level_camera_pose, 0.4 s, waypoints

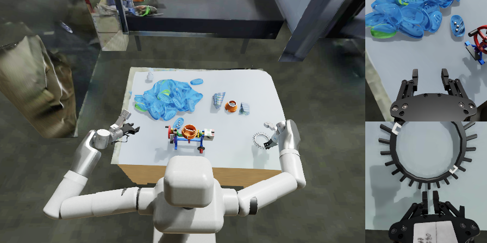R 587 1213 523, 1 100 0, 98 -1 18, 9. L -281 1008 567, 40 64 65, 85 0 -52, 40. Camera 1243, 1 86 51, 100 -1 0
R647803381501600500598499518009 L430752392540564565585500448040

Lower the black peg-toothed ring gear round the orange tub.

R646806381500600500598500518008
